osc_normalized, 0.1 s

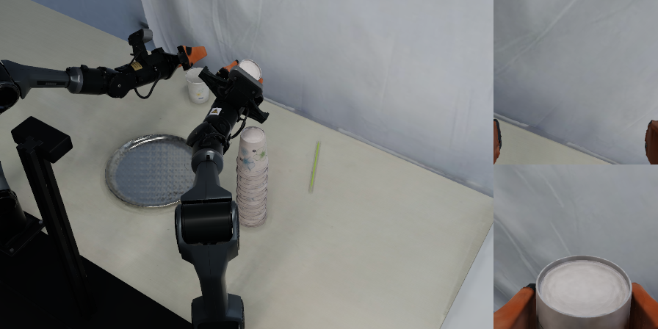R 409 -99 366, 97 23 -3, 18 -82 -54, 57. L 480 104 290, 94 -29 -15, -13 -76 64, 95. Camera -496 -666 1215, 59 36 -72, 53 -85 0

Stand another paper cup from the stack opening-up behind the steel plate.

[0.027, 0.030, -0.003, 0.068, 0.011, -0.012, 0.07, -0.046, -0.042, 0.050, -0.087, -0.006, -0.007, -0.92]
